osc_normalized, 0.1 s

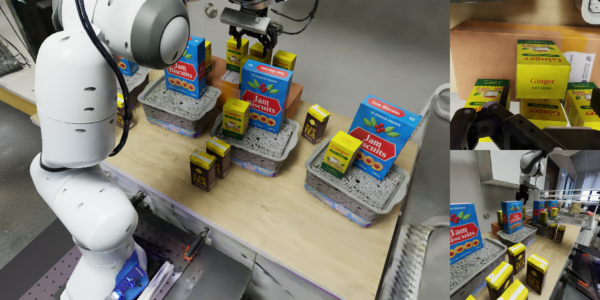R 681 0 255, 14 4 -99, -6 100 3, 88. Camera -161 -398 790, 59 34 -73, 52 -85 2

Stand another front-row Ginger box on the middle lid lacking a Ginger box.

[0.005, 0.000, -0.010, -0.002, -0.002, 0.008, -0.98]
